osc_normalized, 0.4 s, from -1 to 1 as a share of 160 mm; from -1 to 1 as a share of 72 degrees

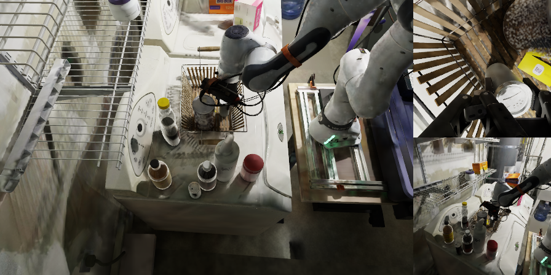R 454 -19 74, 5 7 -100, 85 -53 1, 41. Camera 497 575 965, 2 -45 -89, -100 -3 -1

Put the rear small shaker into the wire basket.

[-0.002, -0.003, 0.002, 0.000, 0.000, 0.000, 0.85]
